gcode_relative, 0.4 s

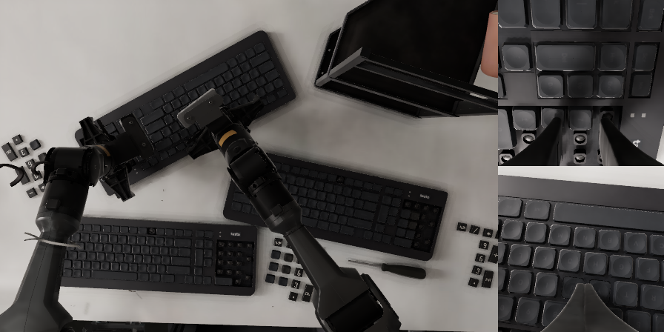R 491 96 25, 42 34 -84, 62 -78 0, 0. L 396 284 26, -2 1 -100, -88 -48 1, 30. Camera 470 14 872, -10 2 -99, 3 -100 -2

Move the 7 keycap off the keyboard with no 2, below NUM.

T2 G91 G1 X1.9 Y-8.6 Z7.1 A0.0 B0.0 C0.0 S30.9
